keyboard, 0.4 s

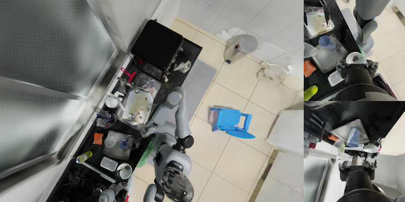R -205 1249 -298, -72 31 -62, 69 19 -70, 80. L -233 1301 -539, 22 96 15, 58 0 -81, 102. Camera 1572, 0 100 8, 100 0 0

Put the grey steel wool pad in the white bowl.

esc
